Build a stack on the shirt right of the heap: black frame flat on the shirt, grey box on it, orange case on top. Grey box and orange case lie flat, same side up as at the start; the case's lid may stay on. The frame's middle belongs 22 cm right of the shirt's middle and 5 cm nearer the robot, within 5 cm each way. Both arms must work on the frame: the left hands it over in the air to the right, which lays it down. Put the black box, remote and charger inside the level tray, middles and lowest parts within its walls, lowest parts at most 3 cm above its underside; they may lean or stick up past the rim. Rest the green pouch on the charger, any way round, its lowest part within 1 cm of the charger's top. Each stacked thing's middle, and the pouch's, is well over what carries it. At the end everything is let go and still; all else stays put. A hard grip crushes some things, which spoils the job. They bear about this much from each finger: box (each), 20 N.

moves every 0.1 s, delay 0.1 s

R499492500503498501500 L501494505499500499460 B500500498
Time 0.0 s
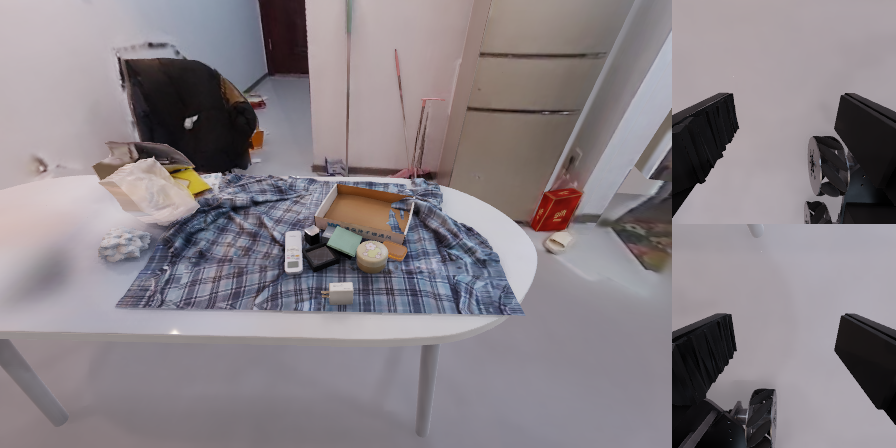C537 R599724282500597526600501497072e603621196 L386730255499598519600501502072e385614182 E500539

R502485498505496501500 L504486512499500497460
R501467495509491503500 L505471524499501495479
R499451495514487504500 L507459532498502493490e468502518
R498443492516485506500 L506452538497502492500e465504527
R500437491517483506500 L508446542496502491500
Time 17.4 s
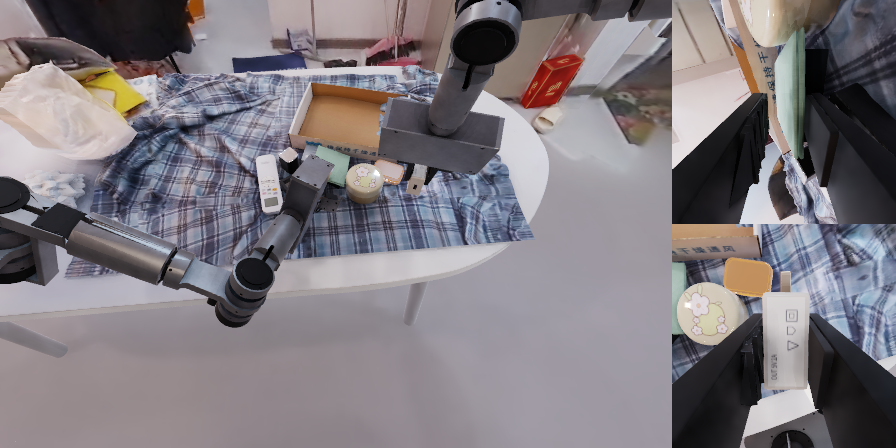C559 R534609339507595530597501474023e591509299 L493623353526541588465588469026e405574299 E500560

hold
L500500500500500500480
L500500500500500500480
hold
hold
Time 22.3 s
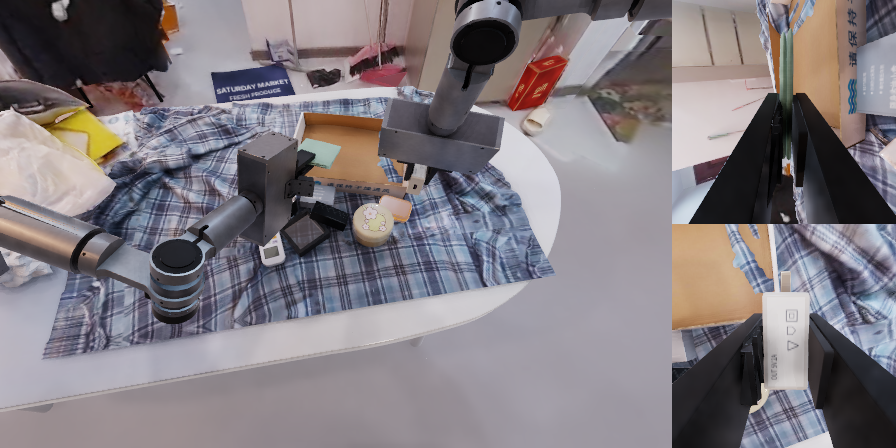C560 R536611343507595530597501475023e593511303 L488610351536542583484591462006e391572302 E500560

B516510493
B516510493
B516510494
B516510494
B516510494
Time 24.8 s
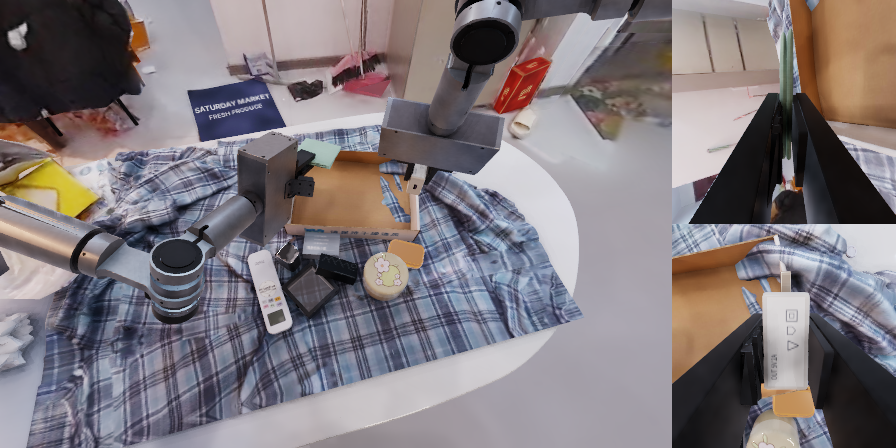C560 R538609339507595530597501474023e595510298 L490608347537542583483591462006e393570300 E500560

B516510494
B516510494
B516510494
B516510493
B516510493
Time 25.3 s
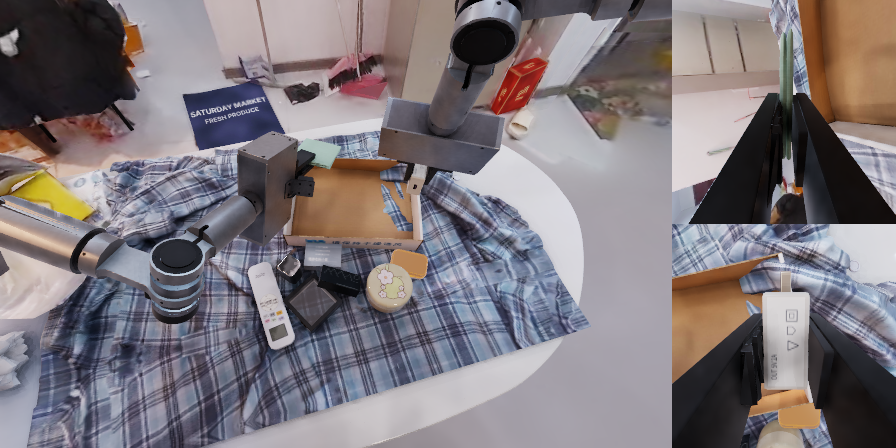C559 R536610337507595530597501475023e594511297 L488609346537542583483591462006e391571298 E500560

B516510493
B511508495
B507505497
hold
hold
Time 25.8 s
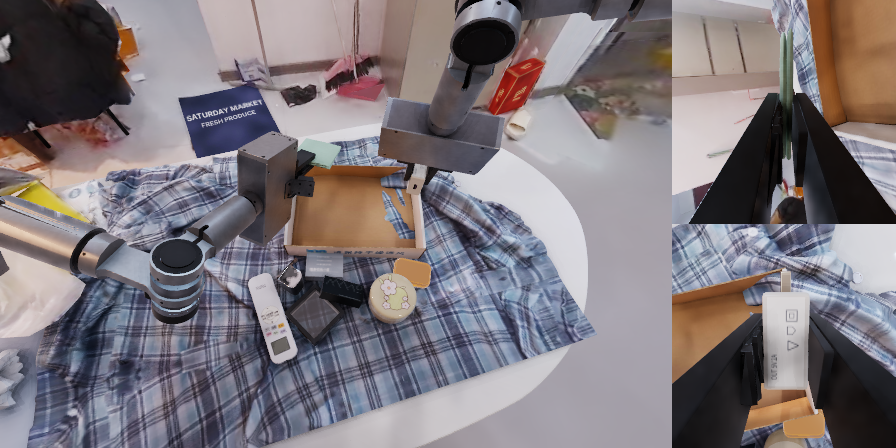C560 R536612339507595530597501474023e592513298 L488610347537542583483591462006e390573300 E500560

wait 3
R493504501
R487508502
R479521502498499499500
R473532503
R483536500
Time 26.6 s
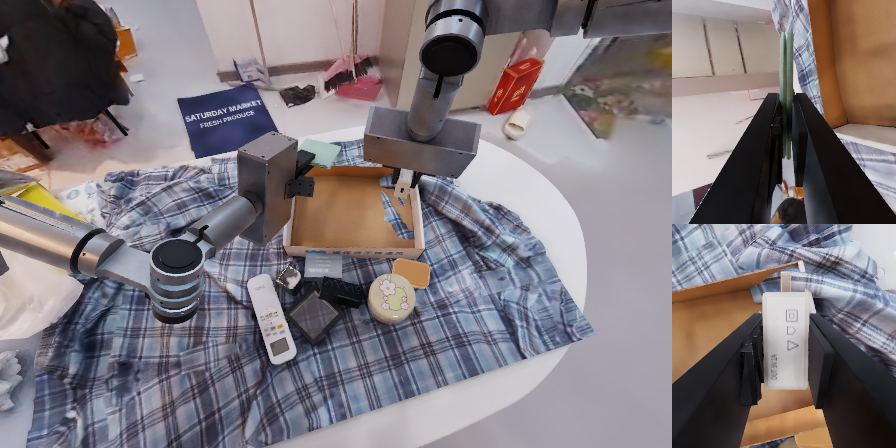C560 R530618340508595529597500474023e587517299 L488610347537542583483591462006e390573299 E500560

R496533499
R500522499
R501514499
R500506500
hold
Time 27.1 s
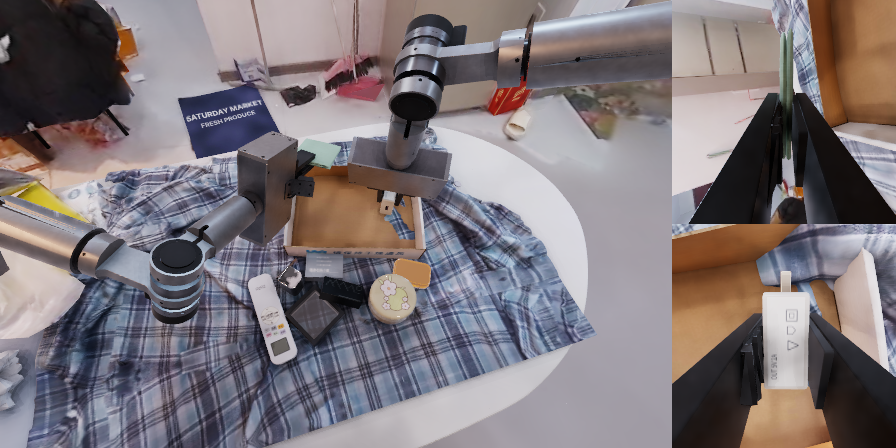C560 R526630339508596528597499475023e581526301 L488610347537542583483591462006e390573299 E500560

hold
hold
R500500500500500500514
R500500500500500500514
hold
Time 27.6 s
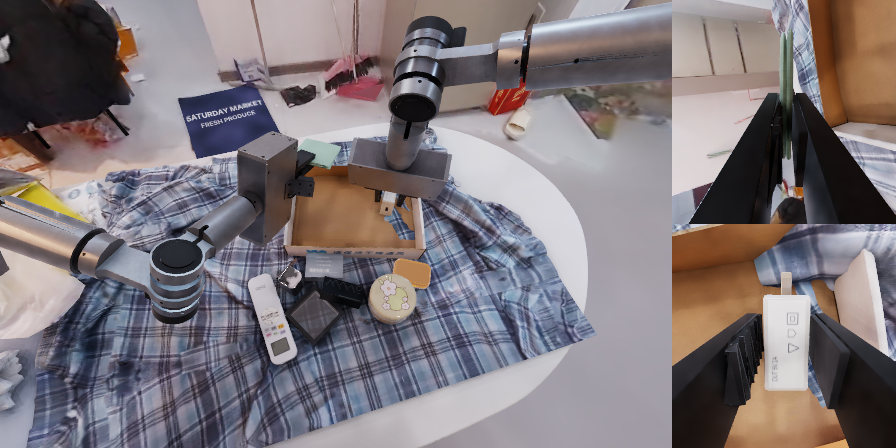C560 R526630339508596528597499475035e581526301 L488610347537542583483591462006e390573299 E500560

hold
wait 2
R499492497
R498484495
R498469492500500501500
R498458488500499502500
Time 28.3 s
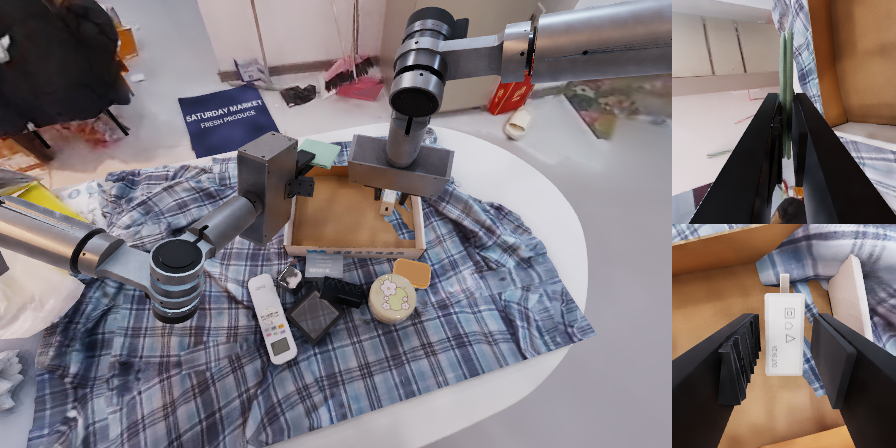C560 R526626338508596528597499476037e585523300 L488610347537542583483591462006e390573299 E500560

R515463483498495513500
R533470478495491524500 Le500508497
R552477477493489531500 L508500497e508510497
R559482474492487537500 L515500494
R559485475492489536500 L533497487499500499500
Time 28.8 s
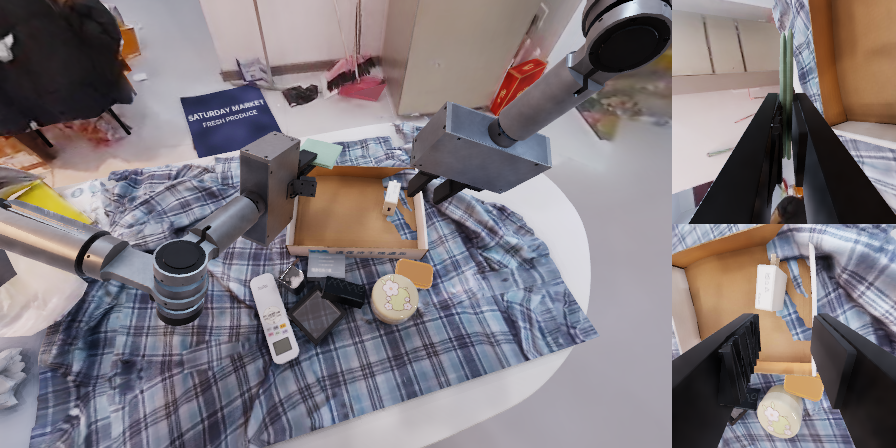C560 R540609326467592518593535491037e626518293 L489610346537542583483591462006e393575299 E500560

R556486480493492532500 L547496482499499497500
R538491485495495522500 L559495476499500496500
R525496492496498513500 L561494474499500497500
R510498495498498506500 L550498478
R502500500 L537503484499500498500
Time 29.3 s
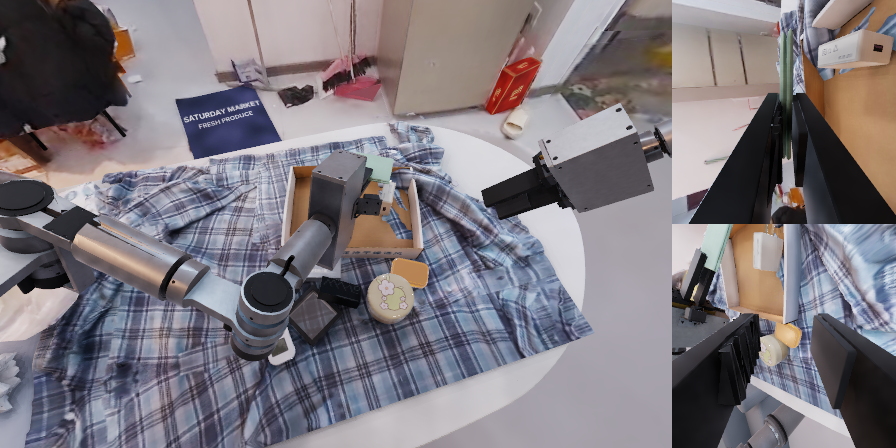C560 R560604317430571503571570498037e665537270 L515609336538542583488591460006e417576296 E500560

L518510492
L503514498
L499510499
L499503500
hold
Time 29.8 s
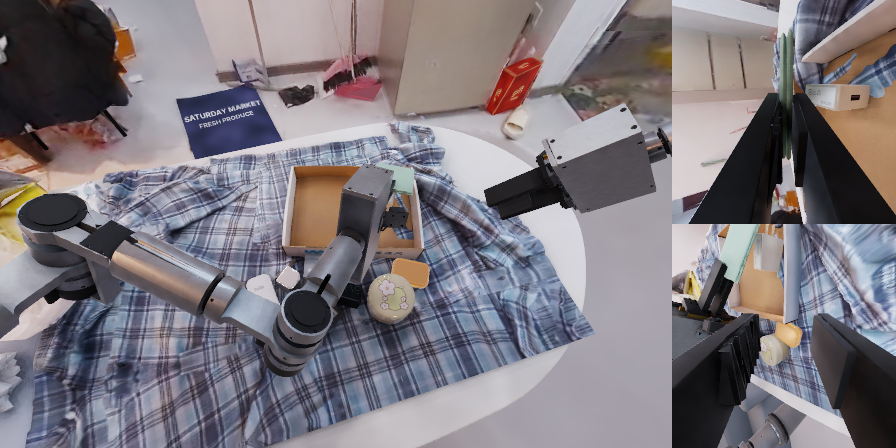C560 R560604317429571503571571498037e666538269 L522612333538541583490591459006e425578293 E500560

hold
L498506498
L496511496500502500500
L496512497
L497511500
L499506500
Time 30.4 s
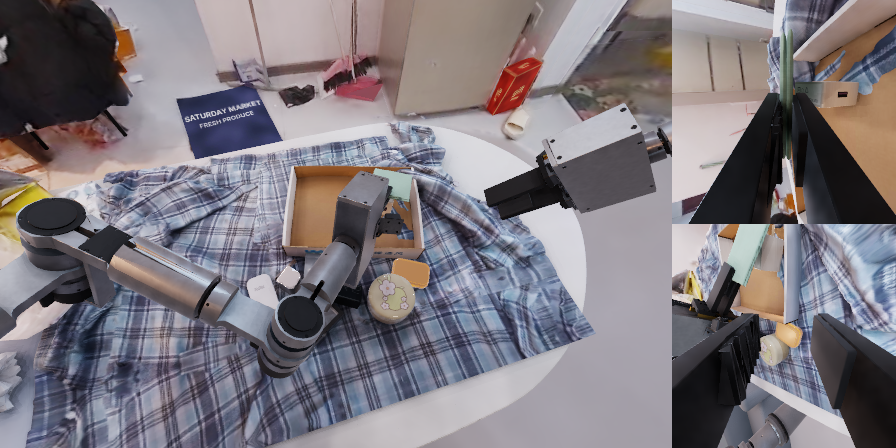C560 R560604317429571503571571498037e666538269 L521616332540541582490591459006e423580293 E500560

hold
hold
hold
L500500500500500500540
L500500500500500500540
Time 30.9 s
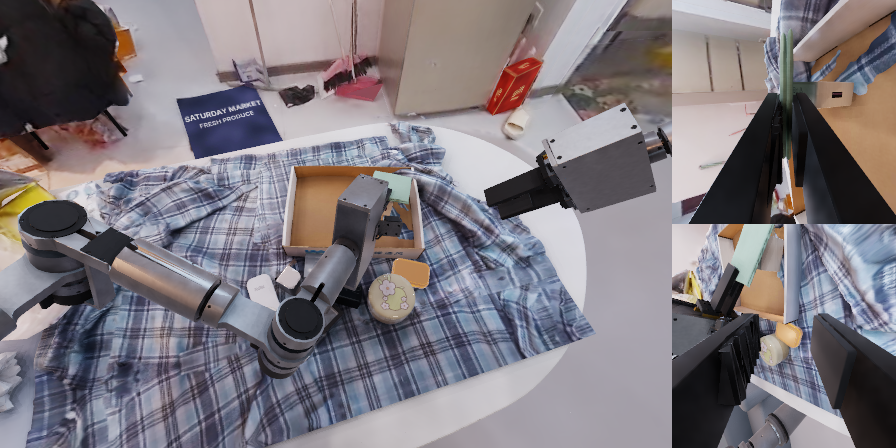C560 R560604317429571503571571498037e666538269 L521617332540541582490591459018e423580293 E500560

L499500500500500500540
L499501500500500500526
L500500500500500500508
L500500500
hold
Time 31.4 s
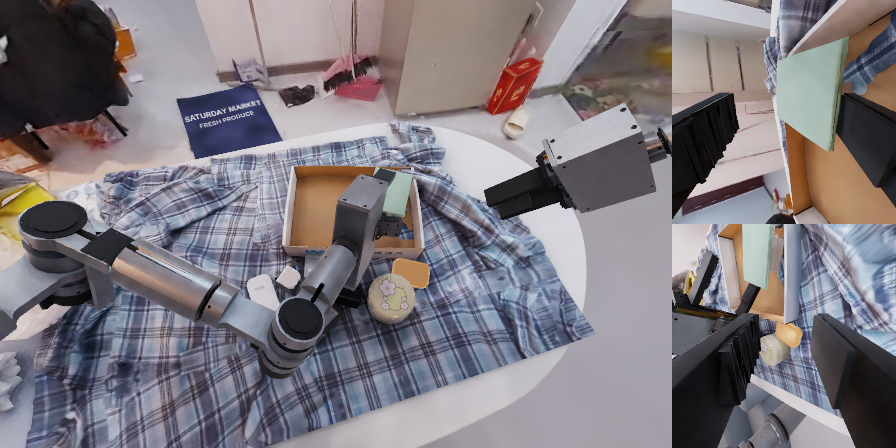C560 R560604317429571503571571498037e666538269 L521617332540541582490591459071e423580293 E500560

hold
L496497494
L493493488
L488483475
L483474465
L483476464493499502500
L483480467486498505500
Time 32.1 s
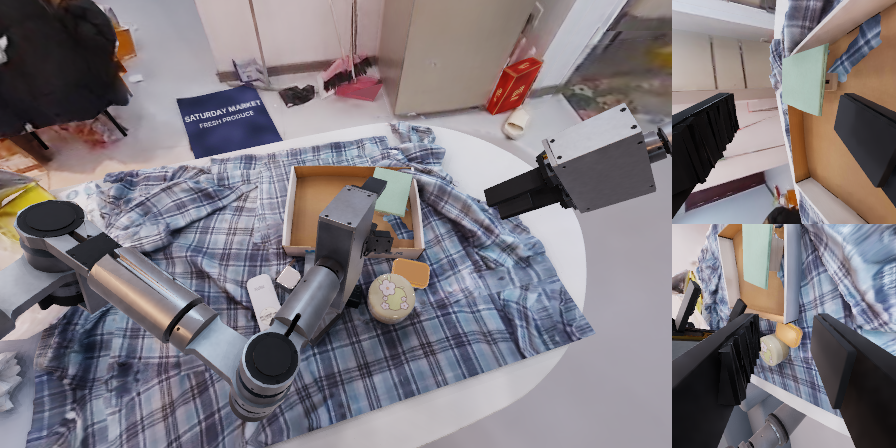C560 R560604318429571503571571498037e666538269 L513609319537546581488589455071e424579293 E500560

L484490468475496508500
L483502468465494512500
L483506468461493513500
L482509469460493513500
L484508470462493512500
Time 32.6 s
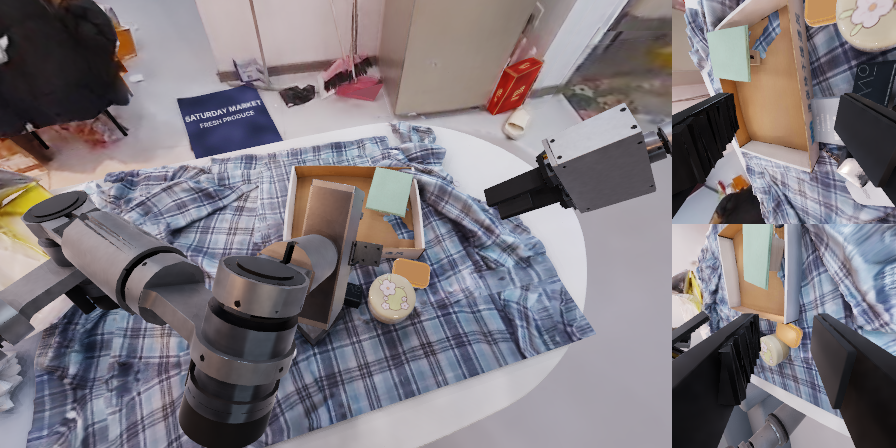C560 R560604317429571503571571498037e666538269 L504610303517587546480548415071e431575292 E500560

L485509473465493512500
L490515482476496508500
L493522488484497505500
L496522494493498503500
L499519499
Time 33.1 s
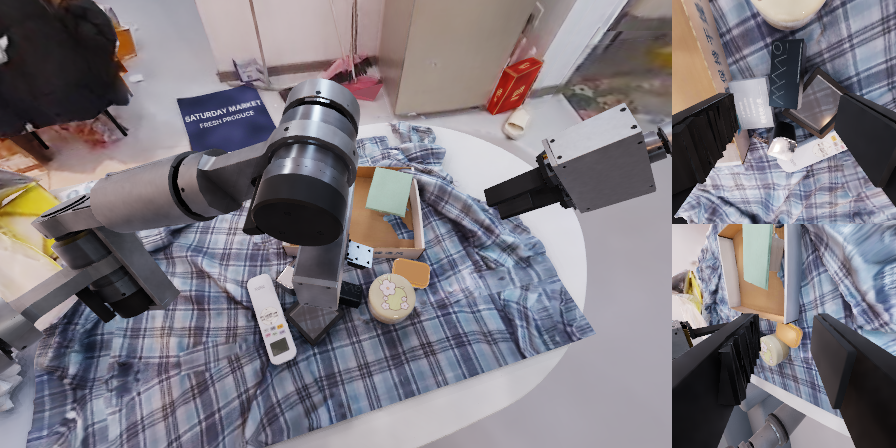C560 R560604317429571503571571498037e666538269 L498617293500600501485501401071e435574291 E500560

L500511500
L499504500e496498503
L500500500e497496503
hold
hold
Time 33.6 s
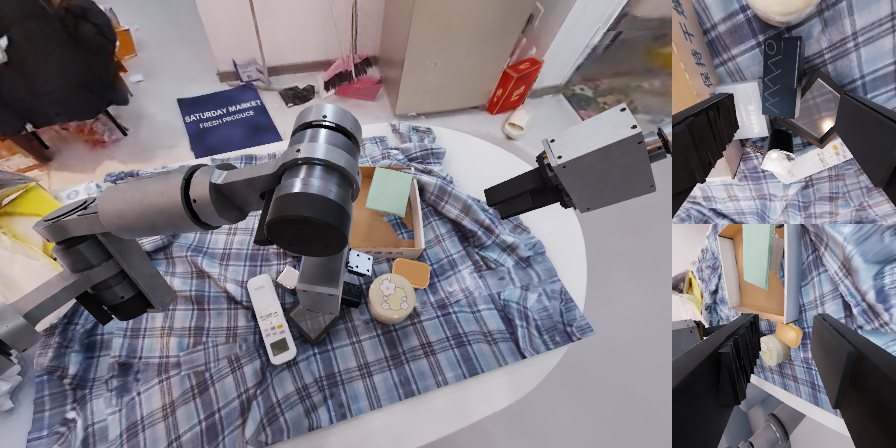C560 R560604317429571503571571498037e666538269 L498621293500600500485500401071e434575291 E500560

hold
L500506502500503500480
L501512503500505499480
L500516502500502500494
L499520501
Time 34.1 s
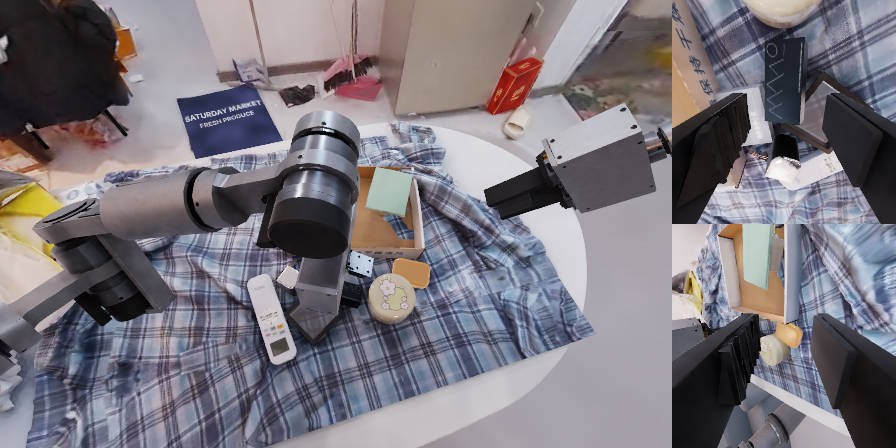C560 R560604317429571503571571498037e666538269 L498625293500600500481500402053e433576290 E500560

L499517500
L499513500
L500506500
hold
hold
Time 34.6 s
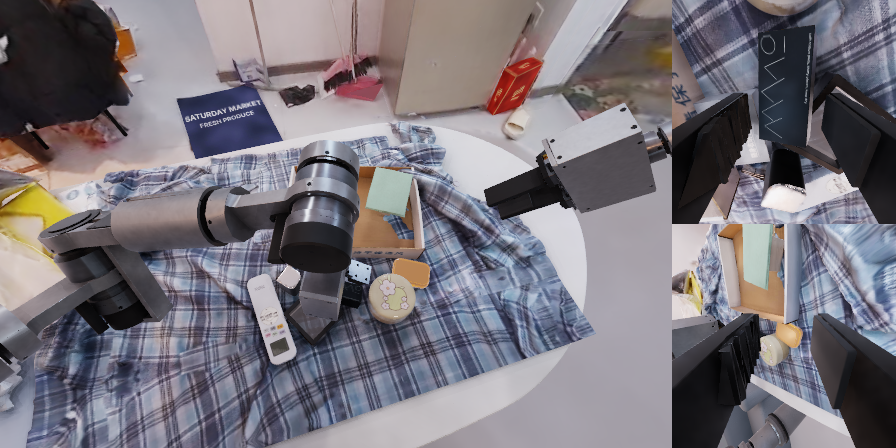C560 R560604317429571503571571498037e666538269 L498631293500600500481500402052e432579290 E500560

hold
L499500500500500500495
L500500500500500500495
L500500500500500500495
L500500500500501500495
L500500500500500500495
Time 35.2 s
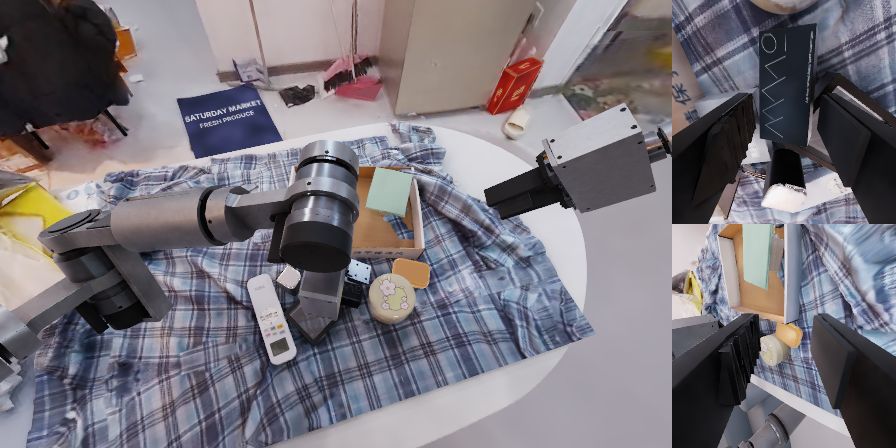C560 R560604317429571503571571498037e666538269 L498631294500600500481500402045e432579290 E500560

L499500500500500500495
L499500500500500500495
L500500500500500500495
L500500500500500500495
L500500500500500500495
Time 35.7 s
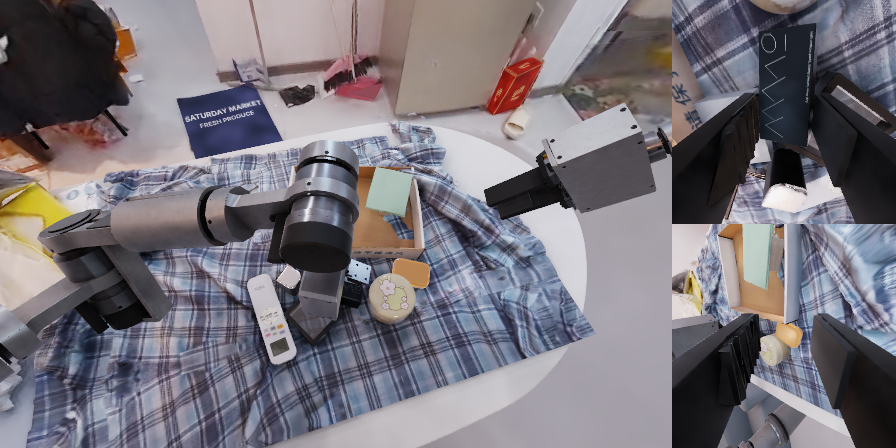C560 R560604317429571503571571498037e666538269 L498631294500600500480500402036e432579290 E500560

L500500500500500499495
L500500500500500500495
hold
hold
hold
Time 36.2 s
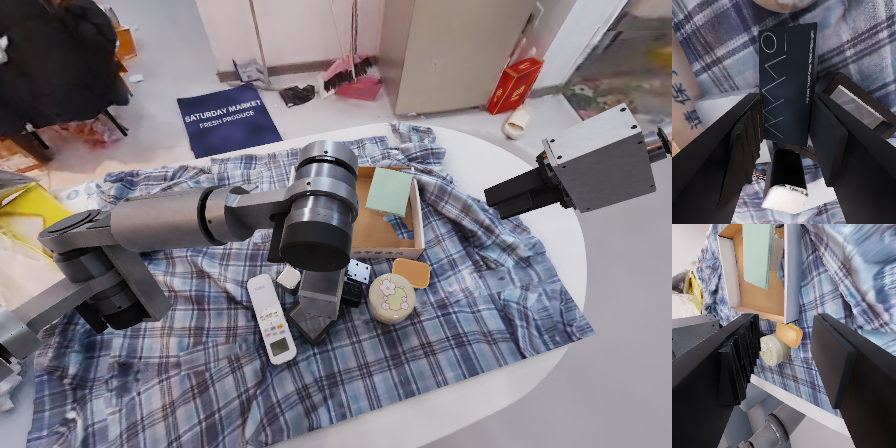C560 R560604317429571503571571498037e666538269 L498631294500600500481500402032e432579290 E500560

hold
L499493500
L499487500
L501476501
L501468503500499499500
L506473519499497494500
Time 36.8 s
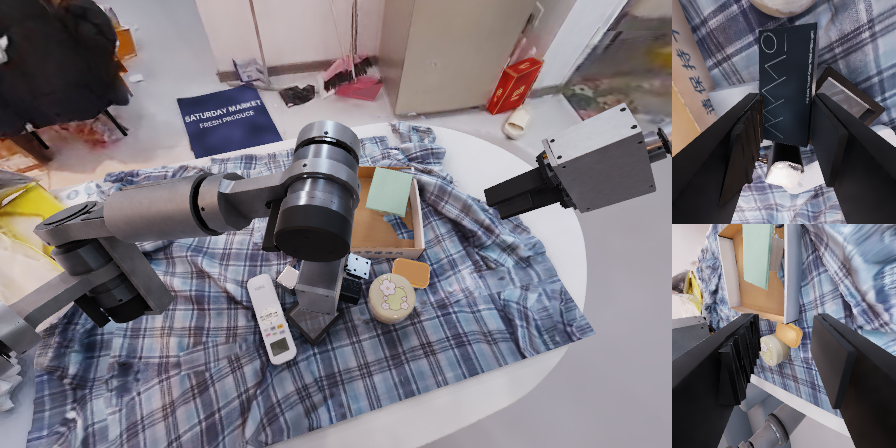C560 R560604317429571503571571498037e666538269 L498624294499600500480500402032e432576291 E500560

L509483534499494491500
L510492549499491488500
L512498557498490486500
L507504545498491490500e485496507
L506508533499493492500e489499505
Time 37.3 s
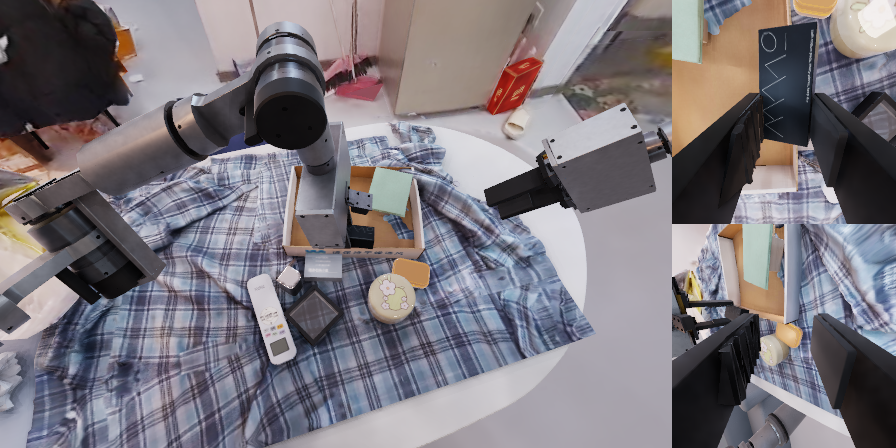C560 R560604317429571503571571498037e666538269 L503618315519598499493500400031e428572295 E500560

L501512517500497497500
L499514504
L499509500
L500503500
hold
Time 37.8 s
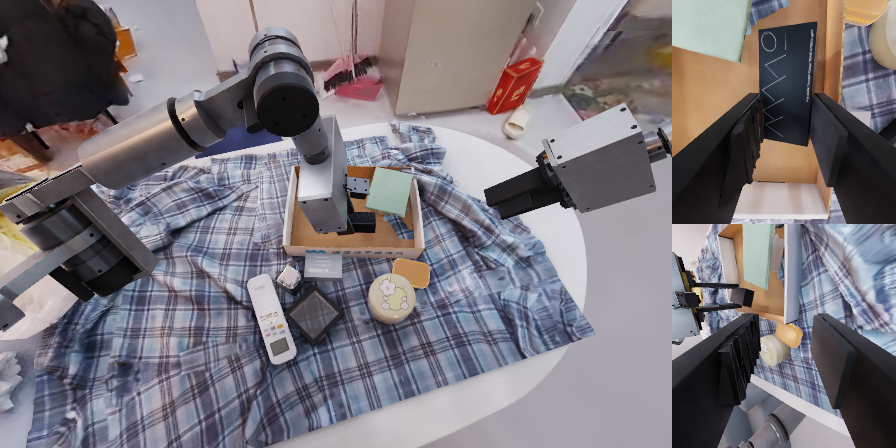C560 R560604317429571503571571498037e666538269 L505622321524597499497500400031e425573296 E500560

hold
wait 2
L499502500505500501500
L499505500510500502500
L498509499515499503500
L498511499519499504500
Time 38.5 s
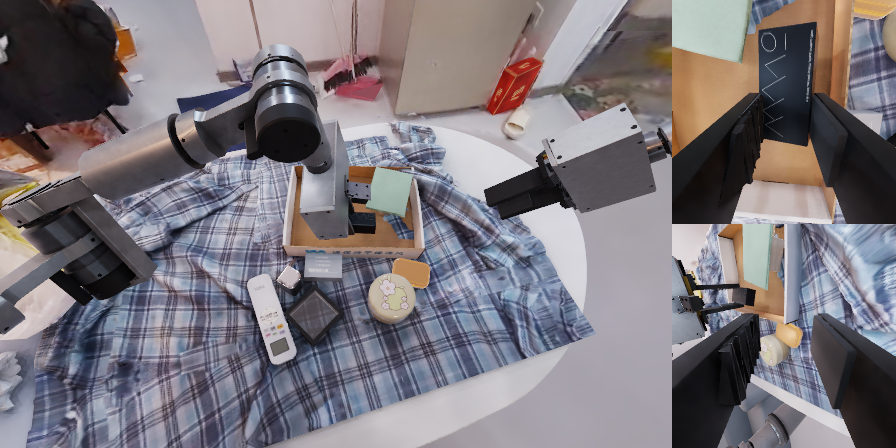C560 R560604317429571503571571498037e666538269 L505624322522597510498511401031e424575295 E500560

L499518498511500503500
L499523498503501501500
L498519500
L499513500
L500506499
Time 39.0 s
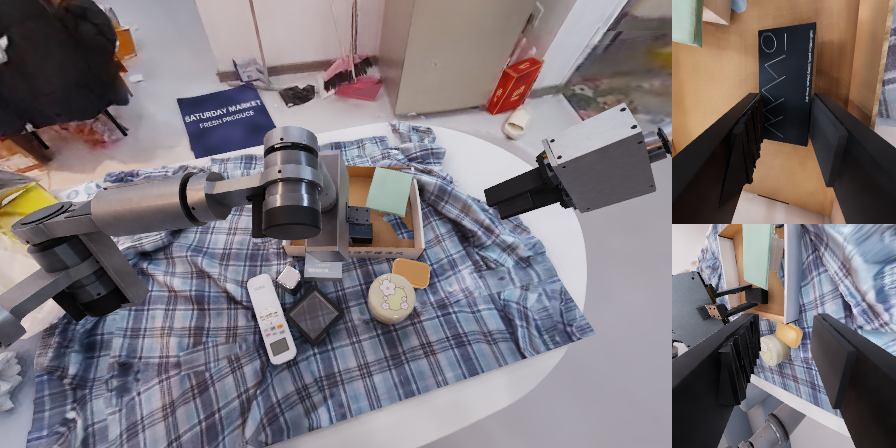C560 R560604317429571503571571498037e666538269 L504632321519595523498524403031e423580293 E500560

hold
hold
hold
L499500500500500500512
L500500500500500500512
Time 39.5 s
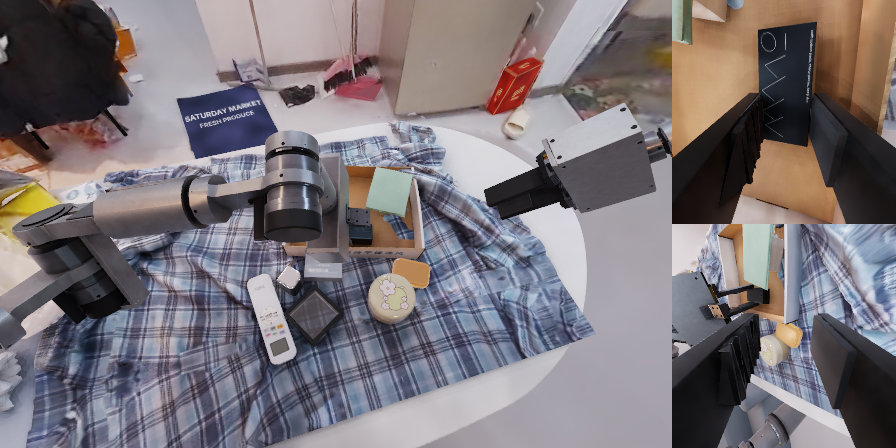C560 R560604317429571503571571498037e666538269 L504633321519595523498524403040e423581293 E500560

hold
hold
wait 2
L498492499
L496485497
L495473493
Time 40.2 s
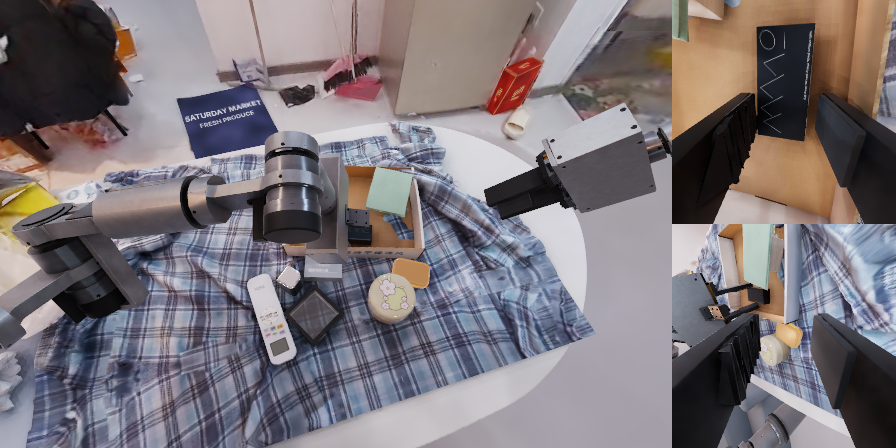C560 R560604317429571503571571498037e666538269 L504632321519595523497524403043e422580293 E500560

L493464491
L489470480500509502500
L484479468499519505500
L478489454497529508500
L474495443496537510500
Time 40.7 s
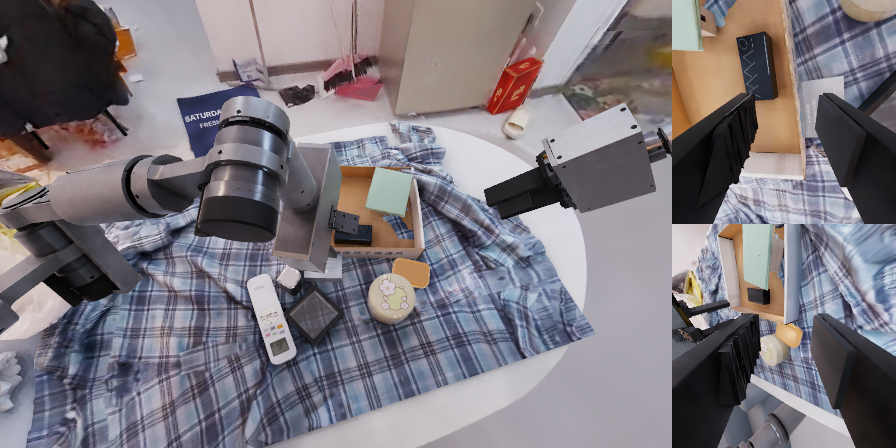C560 R560604317429571503571571498037e666538269 L497619308517597518476522405043e421576296 E500560

L472497441496539510500
L471496440496539510500e499494502
L474497444497537510500e505494501
L475497450497534509500
L484508465497523506500
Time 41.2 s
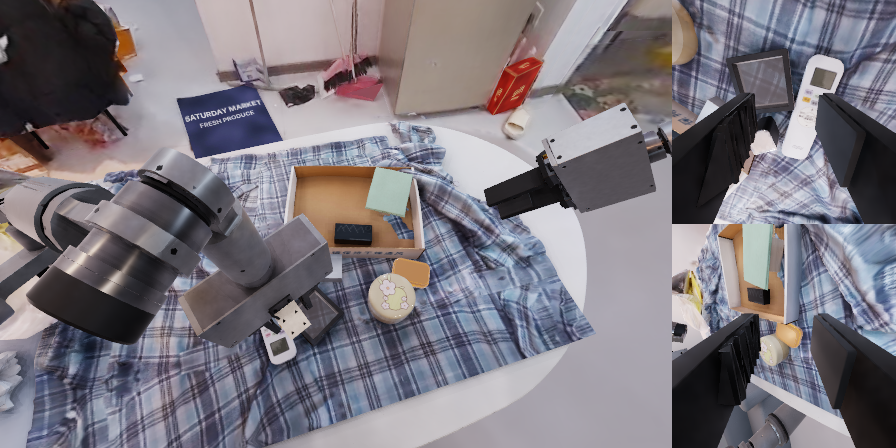C560 R560604317429571503571571498037e666538269 L482616278505600502417505444043e420575296 E500560

L491519480499512503500
L496521491500505502500
L499519497
L499511500
L499503500
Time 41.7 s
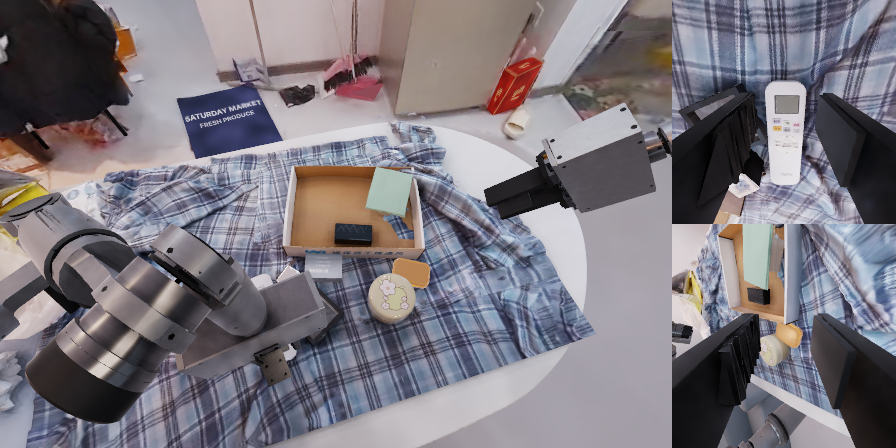C560 R560604317429571503571571498037e666538269 L479624270500600500408500460043e420579294 E500560

hold
hold
L500508499500500500506
L500515499500500500506
L499521499
L499524499
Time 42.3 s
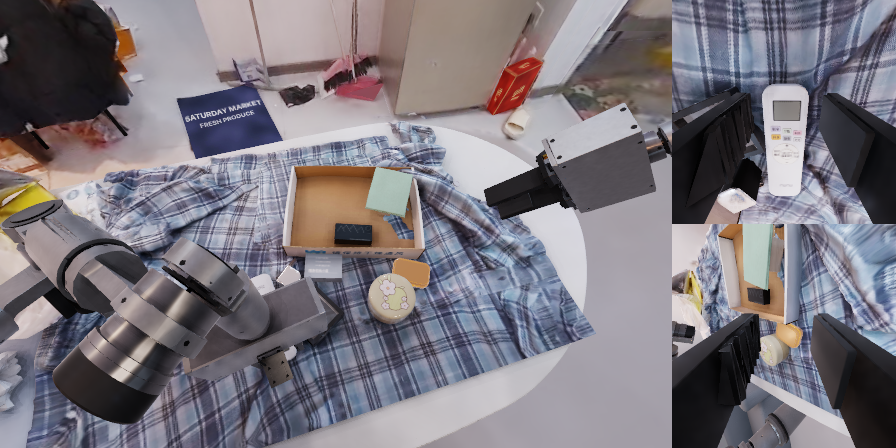C560 R560604317429571503571571498037e666538269 L479630270501600500408501460049e419582293 E500560

L498520499
L499515499
L500507499
Le499506497
Le499505497
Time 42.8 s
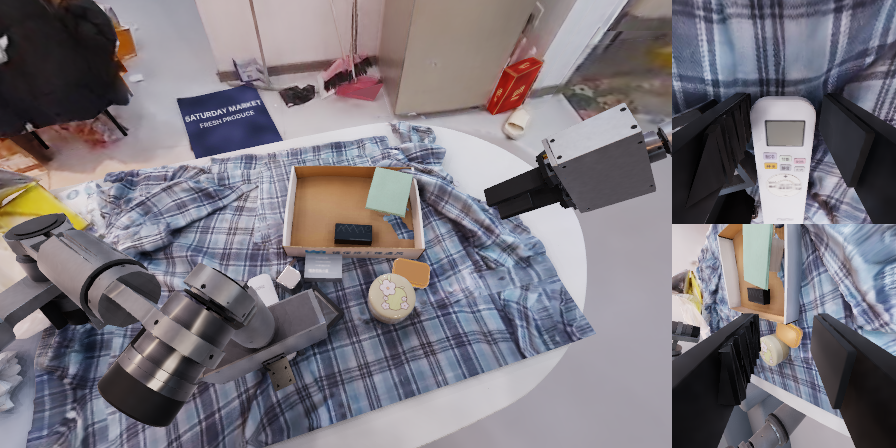C560 R560604317429571503571571498037e666538269 L479636269500600501408500460049e417585292 E500560

hold
hold
hold
L500500500500500500485
L500500500500500500485
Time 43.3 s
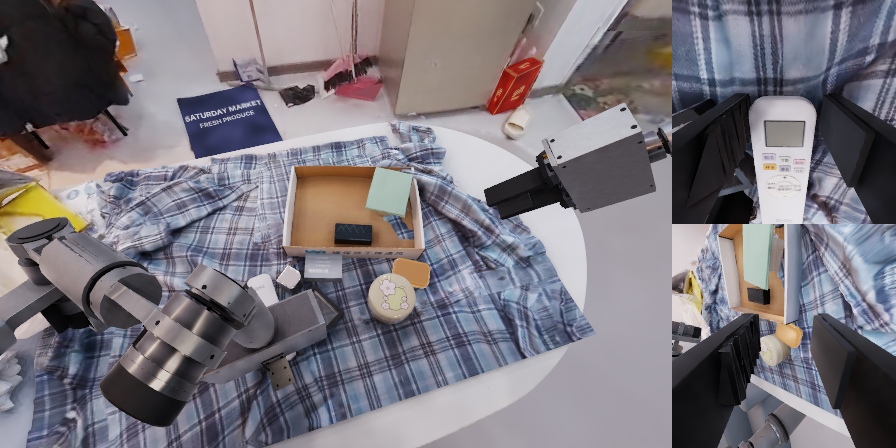C560 R560604317429571503571571498037e666538269 L478636269500600500408500460042e417586291 E500560

L500500500500500500493
L499500500500500500493
L500500500500500500493
L500494500
L499488500
L500474501
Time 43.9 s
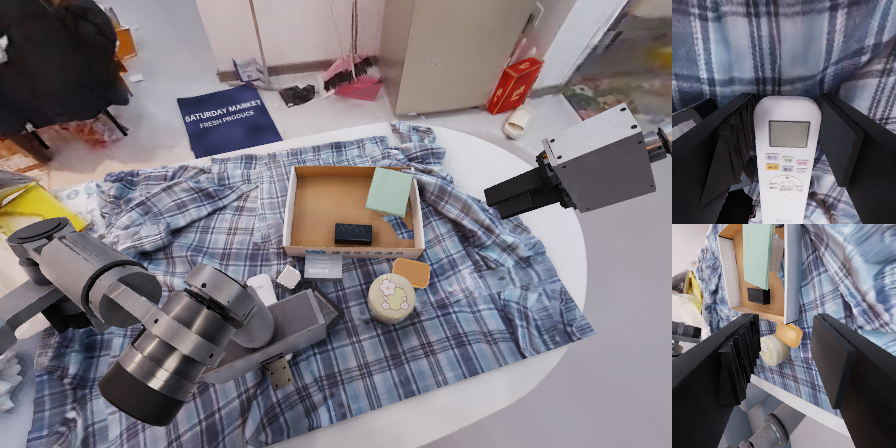C560 R560604317429571503571571498037e666538269 L478635269500600500408500460042e417585292 E500560

L501464501
L504465512500503499490
L506471522500506499490
L509484539500509500490
L512493554500512500490
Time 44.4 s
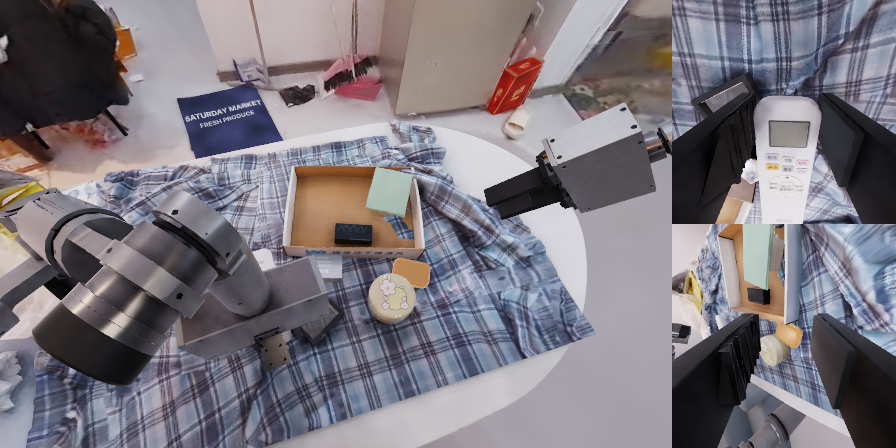C560 R560604317429571503571571498037e666538269 L480620276500600500405500467042e421576296 E500560

L512498561501513500490
L511499561501514500490
L511500560500513500490
L511500558500512500490
L509503545501509500490
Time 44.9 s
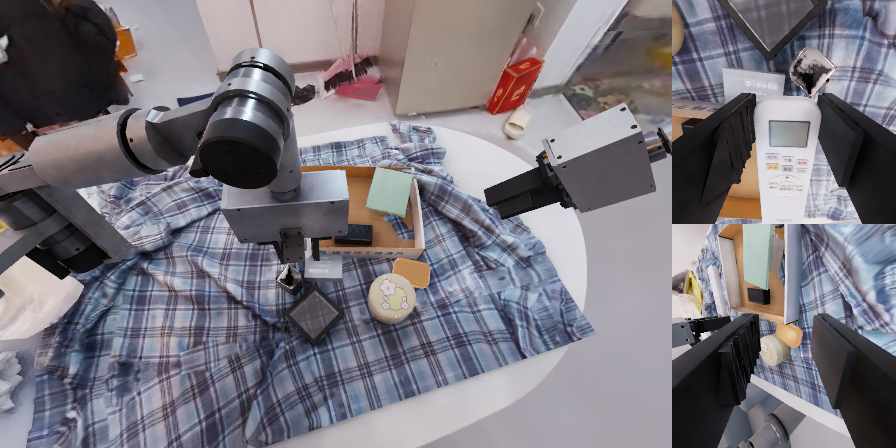C560 R560604317429571503571571498037e666538269 L486619307501600499400500494042e420567299 E500560

L506506532501506500490
L503509516500504500490
L500511505
L500507500
L500502500
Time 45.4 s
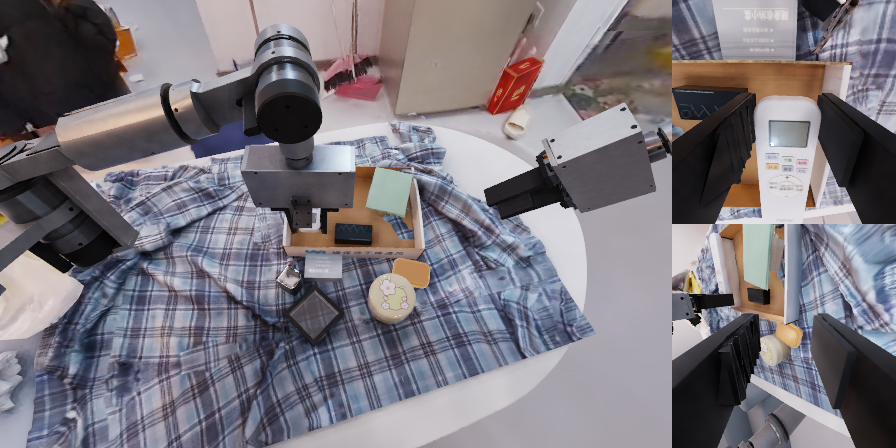C560 R560604317429571503571571498037e666538269 L489623319501600500400501502042e423564299 E500560

hold
hold
L501507501500498500490
L502515501501497500490
L501523500
L499528500
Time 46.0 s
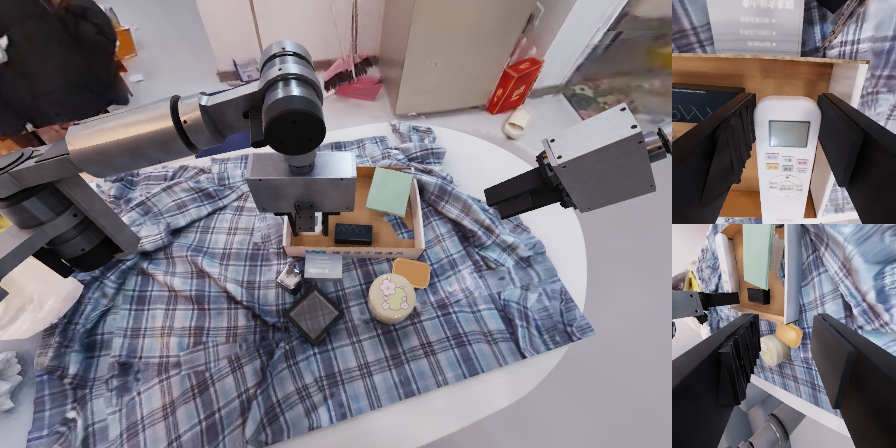C560 R560604317429571503571571498037e666538269 L489627319501600501400501500041e423566298 E500560

L499522500
L499513499
L499506500
hold
hold
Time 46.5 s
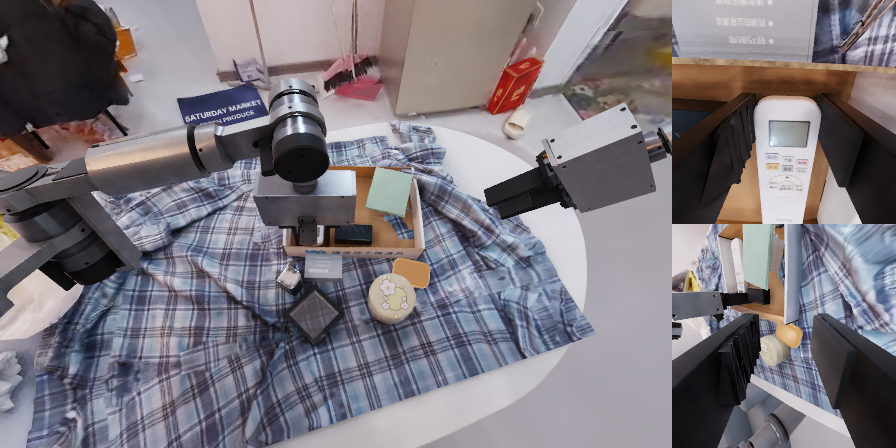C560 R560604317429571503571571498037e666538269 L490635319501600501400501500042e423570297 E500560

hold
L500500500500500500514
L500500500500500500506
hold
hold
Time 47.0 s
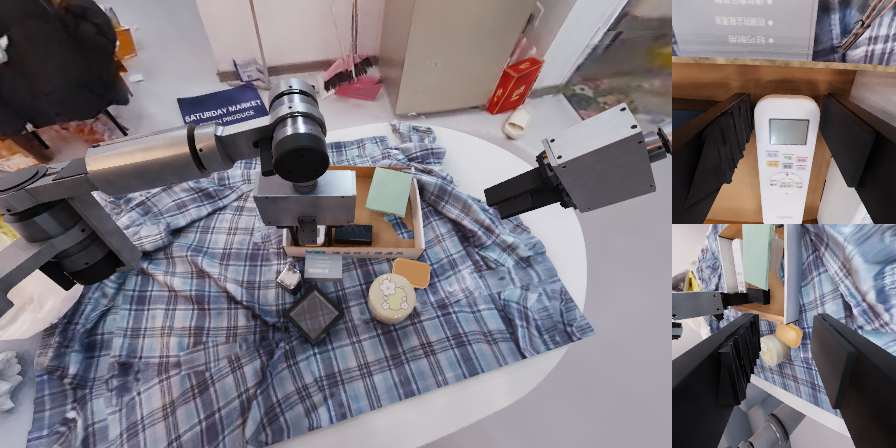C560 R560604317429571503571571498037e666538269 L490635319501600501400501500048e423570297 E500560

hold
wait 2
L500491500
L500483499
L500470500
L500460500
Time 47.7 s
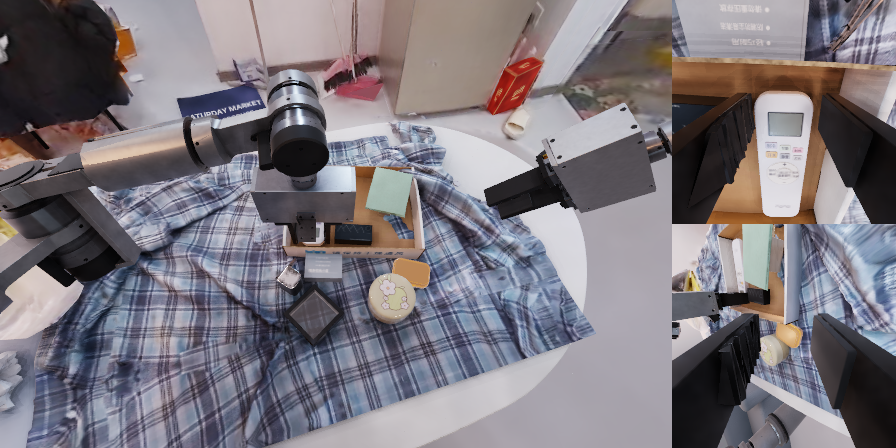C560 R560604317429571503571571498037e666538269 L489631319500600501400500500047e423569298 E500560

L502468489501492499500
L502479477501484498500
L501489455501474496500
L501495439501464495500
L500498440501464495500
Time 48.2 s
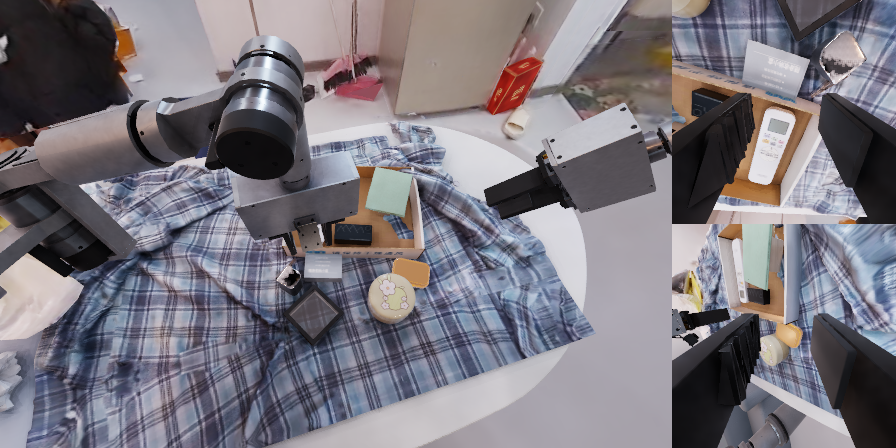C560 R560604318429571503571571498037e666538269 L489618305503600504406504466047e422567299 E500560

L501499441501466495500
L502511460501477497500e505515493
L503523478501489498500e500514494
L500525492500495500500
L500522498
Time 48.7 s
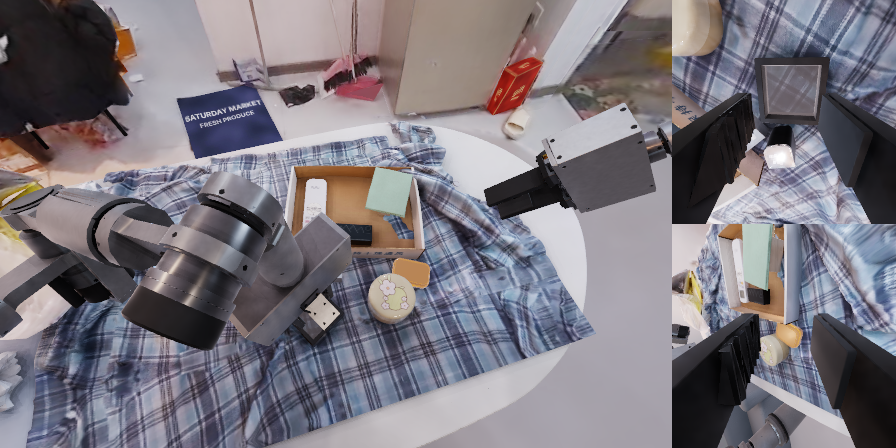C560 R560604317429571503571571498037e666538269 L491622284508599508430511429047e423576295 E500560

L500511501
L499503500
hold
hold
L500501499500500500525
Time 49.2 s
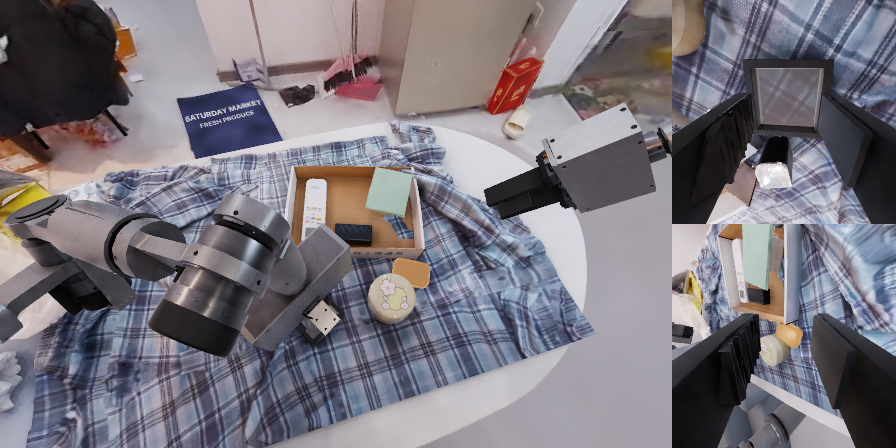C560 R560604317429571503571571498037e666538269 L491627284507599507430510429047e422579294 E500560

L499502499500500499525
L499505500500500499506
L499509500
L500510499
L500510499
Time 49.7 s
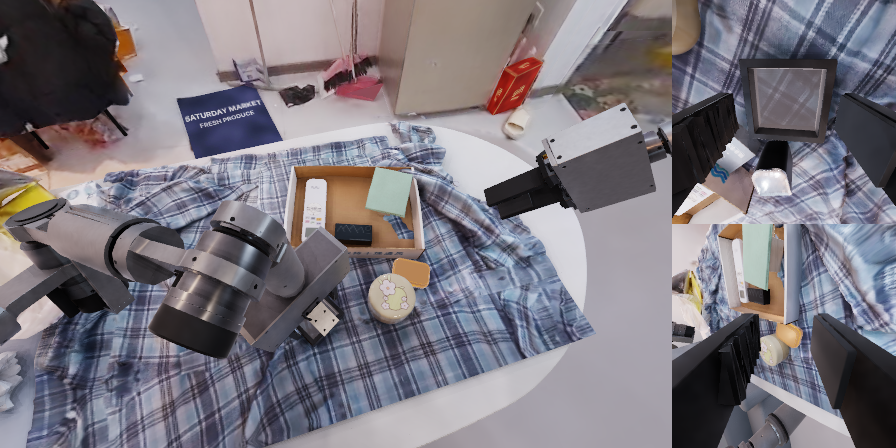C560 R560604317429571503571571498037e666538269 L491629284508599507431511429072e421580294 E500560

L500506500
L500504501
L501502502
L502501502
L503501502
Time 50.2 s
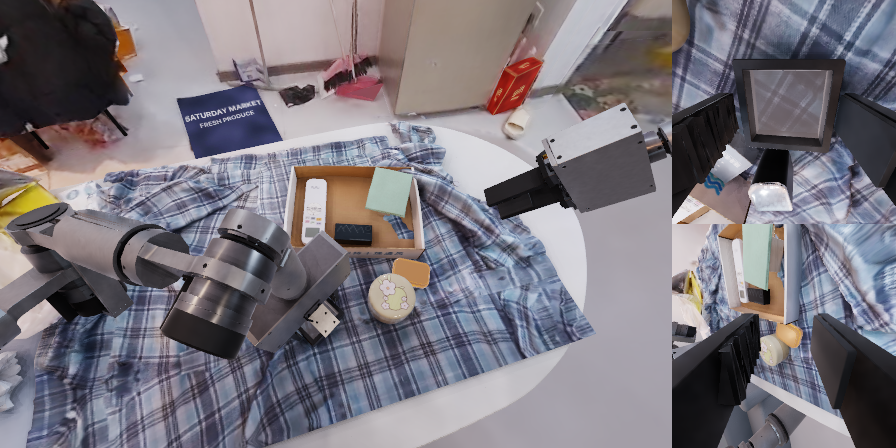C560 R560604317429571503571571498037e666538269 L491632284508599507431511429072e420581293 E500560

L503500502
L501502502
L501503501
L500505500
L500506500
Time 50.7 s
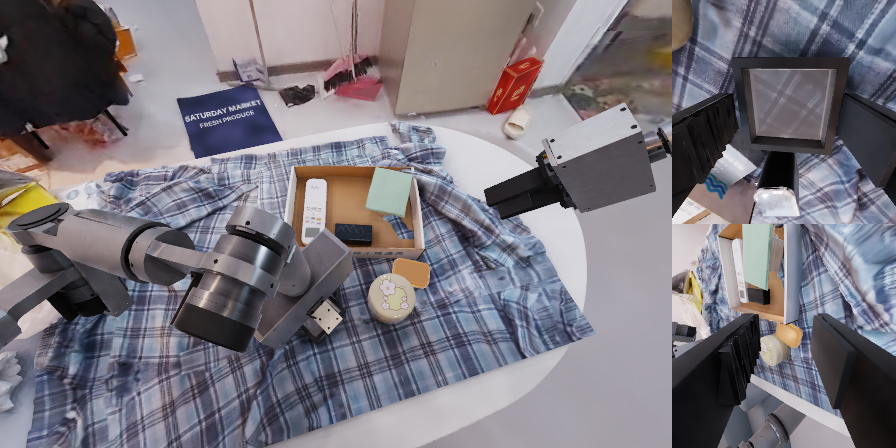C560 R560604317429571503571571498037e666538269 L492633285508599507431511429072e421581293 E500560

L500506500498500503500
L500505500496500505500
L501504499495500505500
L501503500495500504500
L500502500498499502500
